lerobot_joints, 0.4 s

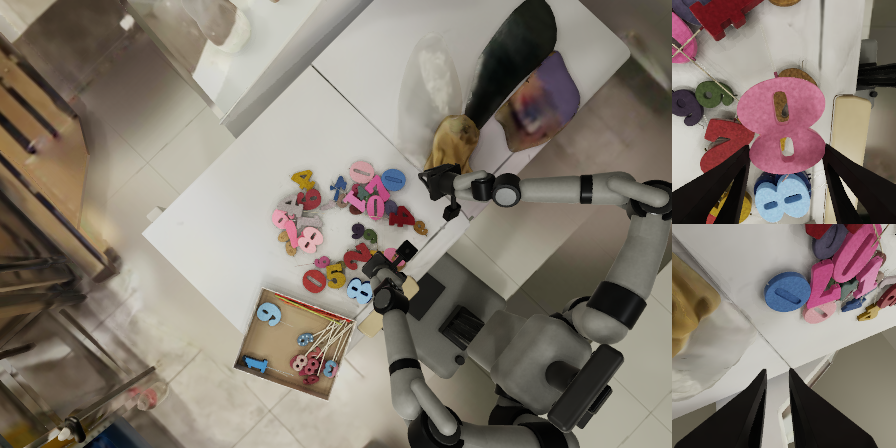R joints -75 74 -84 -118 -49 -3 -37, 455 -223 136, 60 3 -80, 36 88 30, 18. L joints -108 27 -114 -95 62 17 -38, 375 38 100, -5 -26 -96, -100 8 3, 58. Camera 517 95 1366, 3 -5 -100, -78 -63 0
{"right_j1.pos": -75.4, "right_j2.pos": 73.6, "right_j3.pos": -84.1, "right_j4.pos": -117.7, "right_j5.pos": -49.1, "right_j6.pos": -3.3, "right_j7.pos": -37.5, "right_grip.pos": 20, "left_j1.pos": -108.0, "left_j2.pos": 26.9, "left_j3.pos": -113.5, "left_j4.pos": -94.7, "left_j5.pos": 62.2, "left_j6.pos": 17.5, "left_j7.pos": -38.5, "left_grip.pos": 65}

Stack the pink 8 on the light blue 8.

{"right_j1.pos": -75.4, "right_j2.pos": 73.6, "right_j3.pos": -84.1, "right_j4.pos": -117.7, "right_j5.pos": -49.1, "right_j6.pos": -3.3, "right_j7.pos": -37.5, "right_grip.pos": 21, "left_j1.pos": -105.1, "left_j2.pos": 30.3, "left_j3.pos": -111.9, "left_j4.pos": -89.8, "left_j5.pos": 45.4, "left_j6.pos": 3.5, "left_j7.pos": -49.8, "left_grip.pos": 20}
